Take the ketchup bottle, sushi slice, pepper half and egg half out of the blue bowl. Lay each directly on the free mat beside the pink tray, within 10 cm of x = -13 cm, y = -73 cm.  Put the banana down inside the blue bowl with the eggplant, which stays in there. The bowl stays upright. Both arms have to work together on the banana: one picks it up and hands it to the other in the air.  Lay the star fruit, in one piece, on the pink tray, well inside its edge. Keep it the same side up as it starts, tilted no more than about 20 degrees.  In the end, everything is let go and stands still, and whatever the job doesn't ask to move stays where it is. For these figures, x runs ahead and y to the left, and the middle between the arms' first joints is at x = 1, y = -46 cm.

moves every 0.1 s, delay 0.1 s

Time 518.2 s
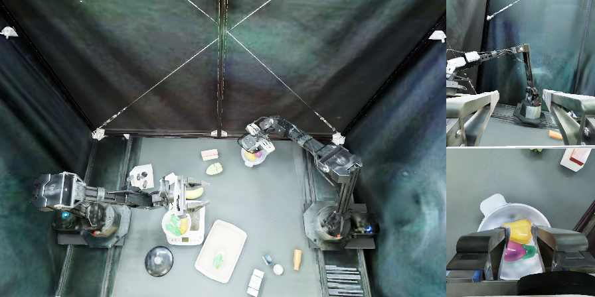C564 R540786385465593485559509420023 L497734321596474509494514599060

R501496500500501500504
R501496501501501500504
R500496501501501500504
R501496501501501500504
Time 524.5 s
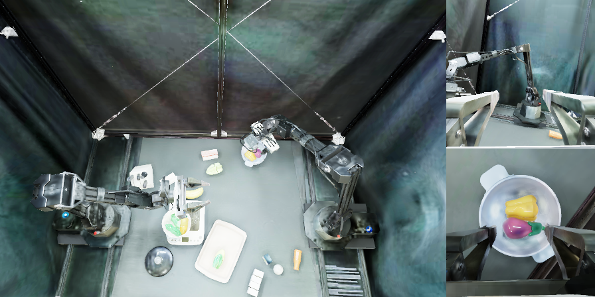C564 R548788388476597490555505417059 L497734321596475509494514599060

R496502497
R496502497
R496502497
R497501498
R497501498
R497501498
R498501499
R498501499
R498501499
R498501499
R498501499
R498500499
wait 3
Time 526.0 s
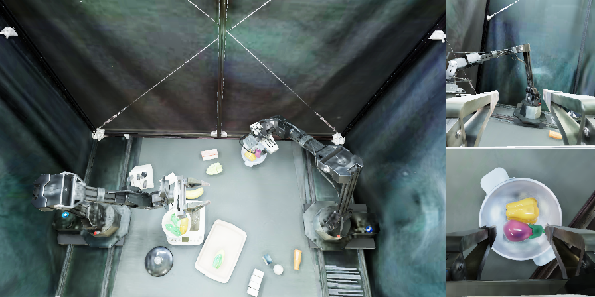C564 R548788388476597490555505417059 L497734321596475509494514599060

hold
R498508500
R496516500
R494524498
R494525496
R495519497
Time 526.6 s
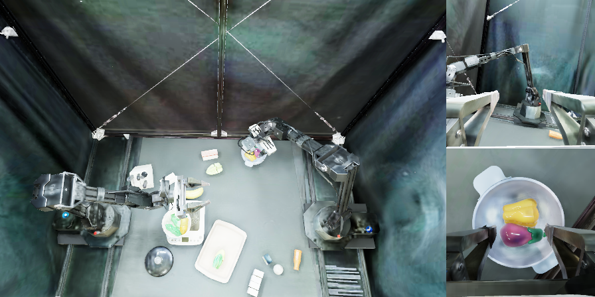C564 R546793388476597491555505417059 L497734321596475509494514599060

R496516497
R496514497
R497514498
R498512497
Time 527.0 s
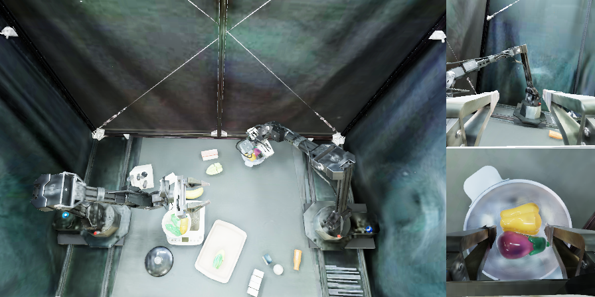C564 R545799387476597491555505416059 L497734321596475509494514599060

R498510497
R498508498
R498509498
R498508498
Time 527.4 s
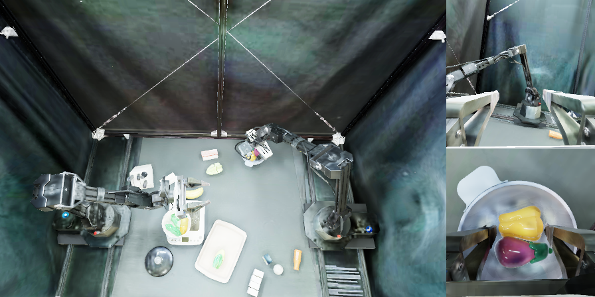C564 R544802387476597491555505416059 L497734321596475509494514599060

R499506498
R499506498
R499506497499499499494
R500506497499499499494
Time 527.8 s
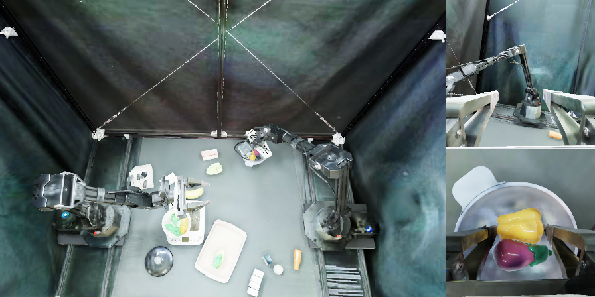C564 R544803387476597491554506416057 L497734321596475509494514599060

R500504498499499499488
R500504498499499499494
R500504498500499499494
R500500500500500500494
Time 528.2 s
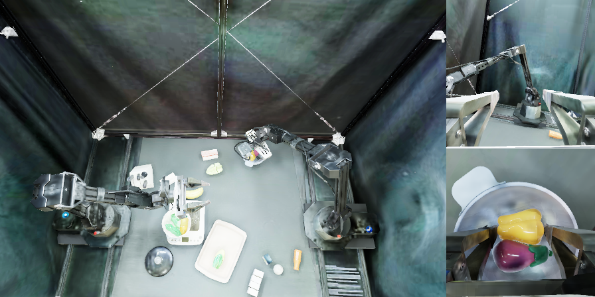C564 R543803387476597491554506416057 L497734321596475509494514599060

R500500500500500500504
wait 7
R498493501501500501500
R495485502
R493479502
R492473502
R492467502503499502500
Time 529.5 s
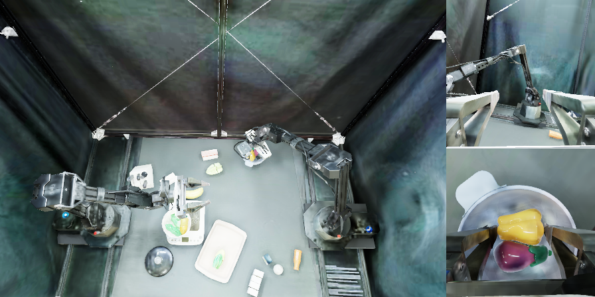C564 R543800386477597490554504416057 L497734321596475509494514599060

R492465502503500502500
R494456502503500502500
R496449503503500502500
R497460503503499502500
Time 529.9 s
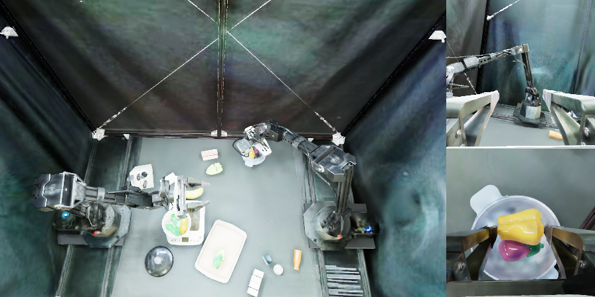C564 R542791386477597490554505416057 L497734321596475509494514599060

R497475503502499502500
R498487503
R498489503
R497490504
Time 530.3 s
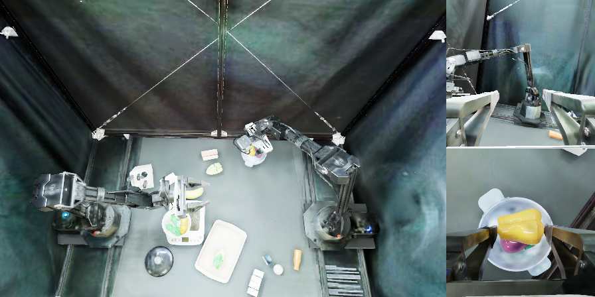C564 R541785386476597490555505416057 L497734321596475509494514599060

R498490504
R498490504
R498491503
R498491503
R498491503
R498491503
R498491503
R498492503
R499494503
R499497502
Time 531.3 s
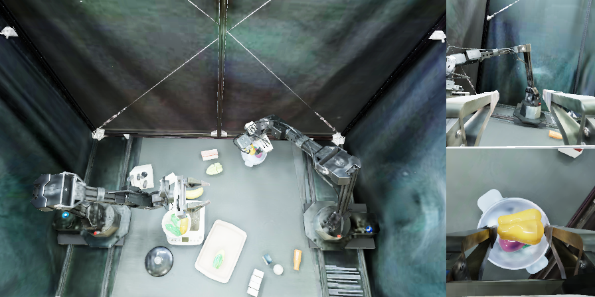C564 R541784386475597491555507416057 L497734321596475509494514599060

R500497501
R500498501
R500498501
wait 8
R502495491
R505492481501499499500
R508489469
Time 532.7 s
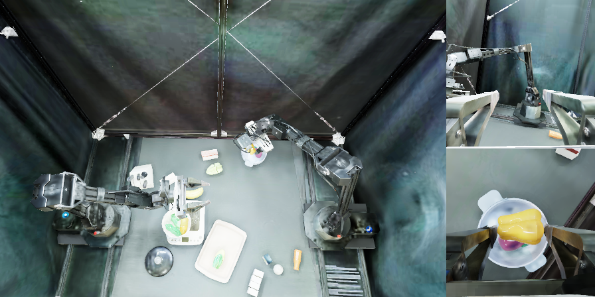C564 R541781386474596493554508417057 L497734321596475509494514599060

R509490460500498497500
R509491460499498497500
R511494458499498496500
R513496457499498496500
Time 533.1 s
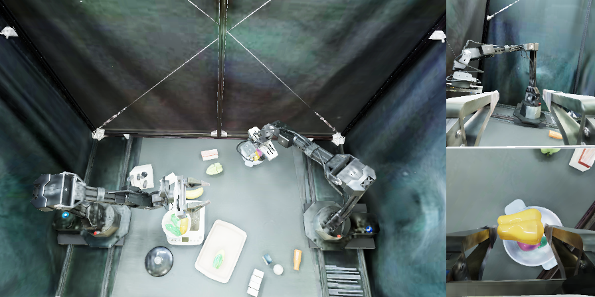C564 R544776375475597494556509418057 L497734321596475509494514599060

R513497456499497496500
R509501469499498497500
R509506469499499497500
R512508464499499497500
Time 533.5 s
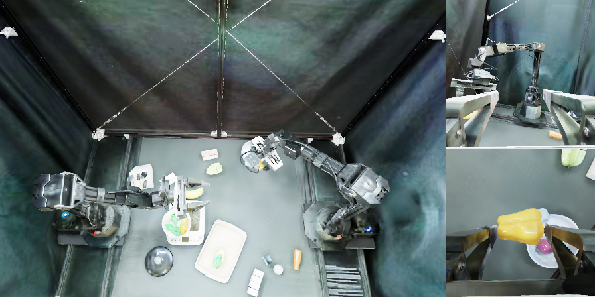C564 R547772363477597494558509419057 L497734321596475509494514599060

R512508457499498496500
R509508469499498497500
R509512470499498496500
R512515466499499496500
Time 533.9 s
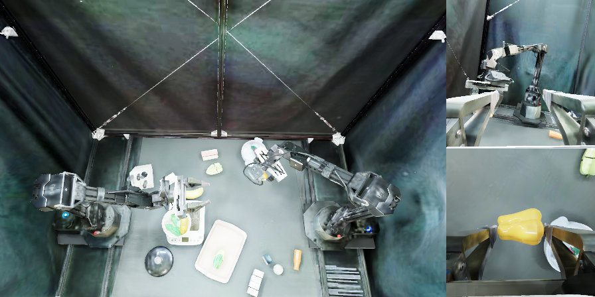C564 R550772351478597494559508420057 L497734321596475509494514599060

R512517458499498496500
R509514469499498496500
R510516470499498496500
R513518467499498496500
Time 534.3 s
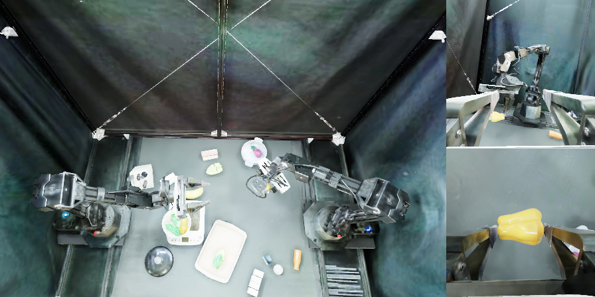C564 R553774340480598495560508421057 L497734321596475509494514599060

R514519459499497495500
R511516470499498496500
R511517471499498496500
R513519467500498495500
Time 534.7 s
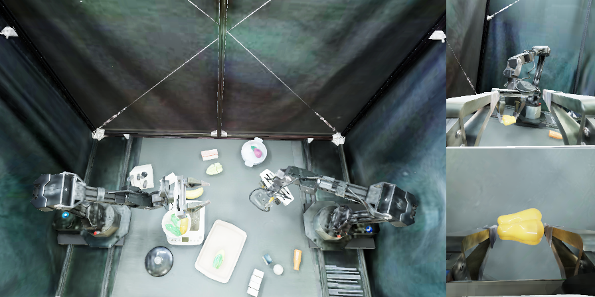C564 R555777329481598494562508422057 L497734321596475509494514599060

R514520459500497494500
R511517470499497495500
R512516472500498495500
R514518469500499495500
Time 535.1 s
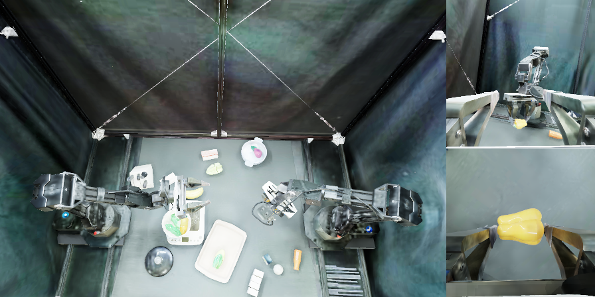C564 R558780318483598494563507423057 L497734321596475509494514599060

R515519461500497495500
R515520460500496495500
R516520461501497494500
R515519466501497494500
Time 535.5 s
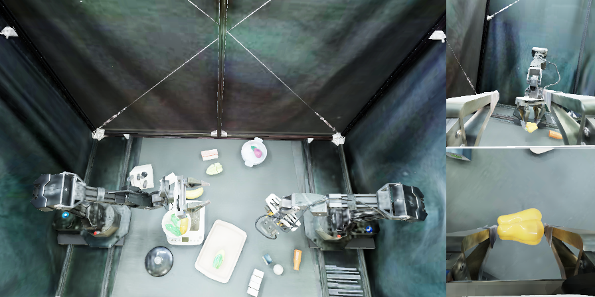C564 R561783306484599494564506424057 L497734321596475509494514599060

R516520467501497494500
R518521466502497494500
R517521469502497493500
R518524470503496493500
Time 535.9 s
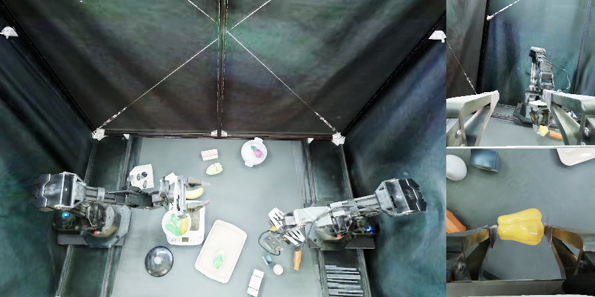C564 R565787292487599494567504426057 L497734321596475509494514599060

R518527470503497493500
R518526471503497493500
R517535481504497493500
R516544491504497493500
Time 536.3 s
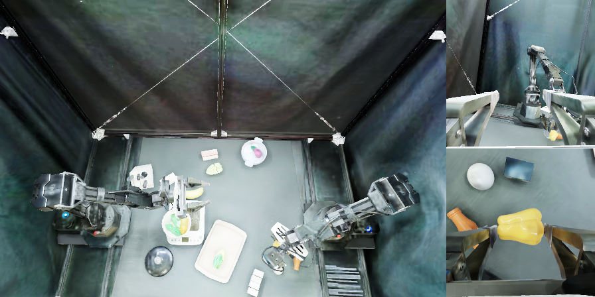C564 R568793281491599495568502427057 L497734321596475509494514599060

R512537498504498494500
R511529502503499495500
R510525504503499496500
R510522505502499496500
